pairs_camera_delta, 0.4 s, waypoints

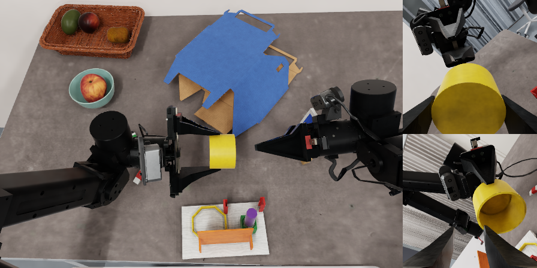R 106 24 538, -99 13 9, 9 3 100, 28. L 23 33 584, 100 -1 -1, 2 97 24, 64. Camera 710, -5 -50 -87

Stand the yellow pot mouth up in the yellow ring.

R: position x=+0 y=-1 z=-4 rotation rx=+0.8 ry=-1.3 rz=-0.4 grip=-1 | L: position x=+1 y=-3 z=-14 rotation rx=+2.0 ry=+2.6 rz=+0.5 grip=-12
